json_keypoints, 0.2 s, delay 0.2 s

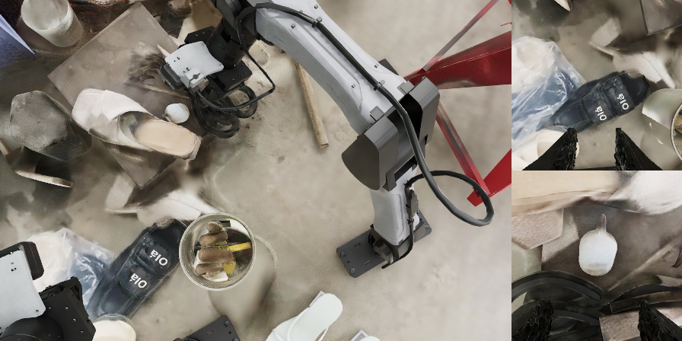R 413 -35 195, 0 61 -79, 97 20 16, 59. L 204 252 299, 42 -5 -91, -11 -99 1, 28. Camera 147 -1 782, 15 -9 -99, -49 -87 0
{"right": {"points": [412.0, -108.1, 290.3, 374.4, -42.6, 189.1, 450.6, -27.2, 201.4]}, "left": {"points": [153.0, 257.5, 407.9, 201.0, 227.9, 299.4, 206.1, 275.2, 299.2]}}

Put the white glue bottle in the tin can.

{"right": {"points": [421.4, -103.0, 288.7, 377.5, -34.1, 192.2, 454.3, -15.6, 203.4]}, "left": {"points": [152.9, 257.7, 408.0, 200.8, 227.5, 299.4, 206.1, 275.4, 299.1]}}
